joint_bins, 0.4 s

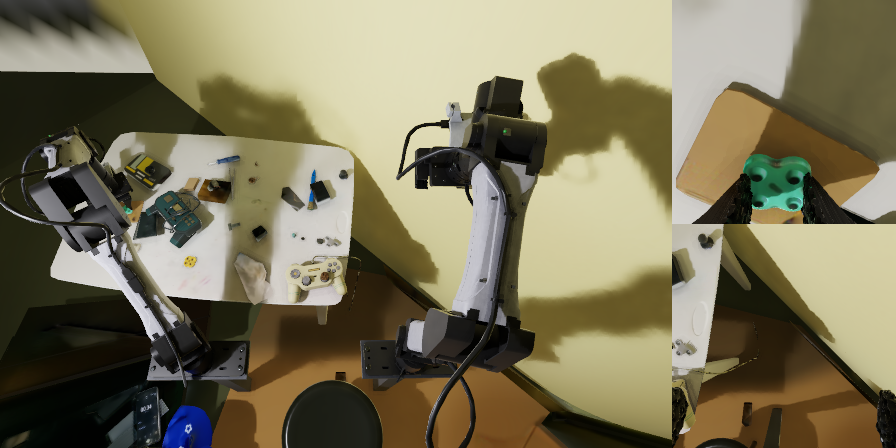R joints -12 77 99 -84 -7 -11, 278 -265 312, 47 3 -88, 1 -100 -3, 94. L joints 34 139 116 -68 0 -1, 382 492 19, -1 -1 -100, 57 -82 0, 27. Camera -137 -45 862, 49 -3 -87, -1 -100 3

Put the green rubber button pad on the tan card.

128 128 128 128 128 128 255 128 130 131 126 128 128 125
